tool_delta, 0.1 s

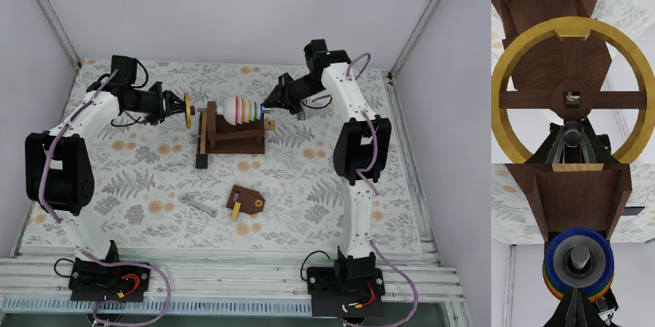R 83 781 638, -79 61 0, 0 0 -100, 0. L -147 772 614, 80 53 28, -13 -30 94, 12. Camera 956, 3 87 49, 100 -3 0

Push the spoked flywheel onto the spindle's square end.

R494504501500500499500 L503502502499502500488
